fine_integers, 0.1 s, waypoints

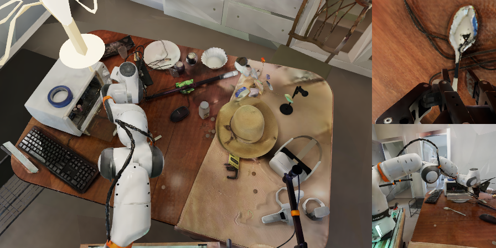R 870 138 40, 36 17 -92, -83 -38 -40, 28. Camera 39 -172 1251, 45 1 -89, -1 -100 -1
87003,13773,3993,-23381,15022,-3147,2763

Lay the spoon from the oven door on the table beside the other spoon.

87249,13906,2598,-23242,14847,-3222,2709
